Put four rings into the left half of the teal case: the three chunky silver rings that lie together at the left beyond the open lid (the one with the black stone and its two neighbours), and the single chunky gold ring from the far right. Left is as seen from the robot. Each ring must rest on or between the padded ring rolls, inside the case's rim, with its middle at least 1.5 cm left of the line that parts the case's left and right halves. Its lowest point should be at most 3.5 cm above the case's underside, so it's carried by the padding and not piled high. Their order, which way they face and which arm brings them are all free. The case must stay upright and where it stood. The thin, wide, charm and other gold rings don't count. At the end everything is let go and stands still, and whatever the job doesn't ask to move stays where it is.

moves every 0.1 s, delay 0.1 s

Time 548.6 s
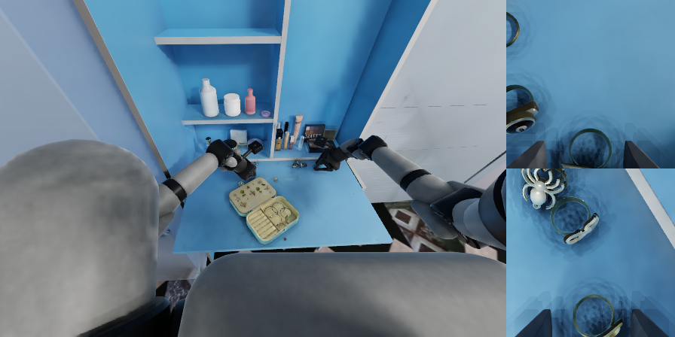C546 R571643388449583525545501589036e597575289 L502642377544583535562500421034e441583288

R499501503 L500504501
R499501502 L500504500
R499502502 L501503501
R500502502 L500504501
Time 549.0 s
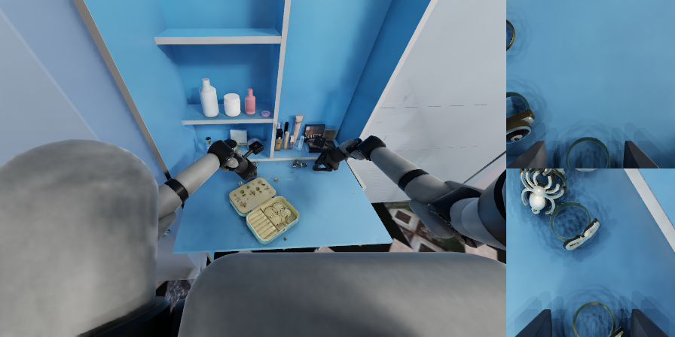C546 R570644388449582525545501589036e596575289 L503643378544583535562500421034e442583288

R500502503 L500503500
R500501503501501500474 L499502500500500500476
R500501502501501500474 L499502500500500500476
R500501501501501500486 L499502499500500500487
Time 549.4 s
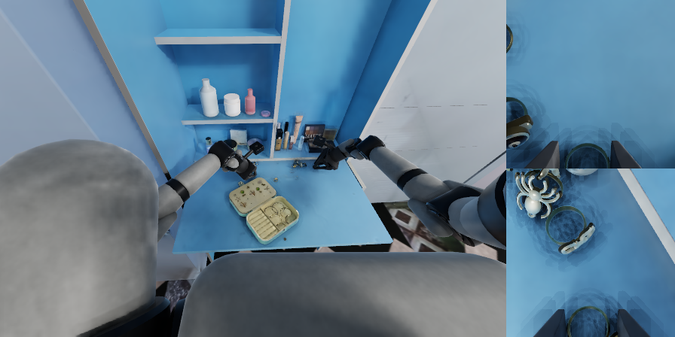C546 R570644389449582525545501589022e596575290 L503644378545582535562500421021e443584288

R501501501501501500489 L498502499500500500490
R501501500500500500489 L499502499500500500490
R500502500500500500489 L499501500500500500490
hold
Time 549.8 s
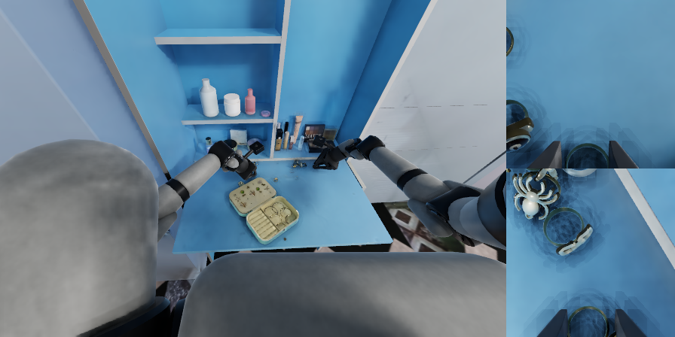C546 R570644389449582526545500589021e596575290 L503643378545582535561500421020e443584288

hold
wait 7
R501488499 L500487499
R501475498 L500474498499500501490
R494461487500500499490 L503462484499501502490
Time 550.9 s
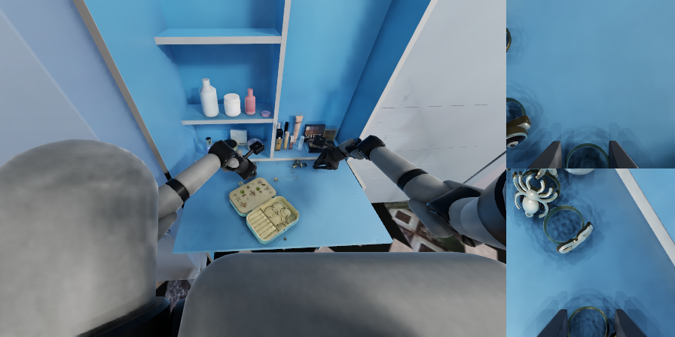C546 R570643388450583525546501589021e597575289 L504642377545583534561499421020e442583288

R488454477 L504457473500503502490
R486469471501498499490 L502473467500502502490
R491489466499499498490 L498491466500501503490
R489501462498500498490 L500501464499501503490
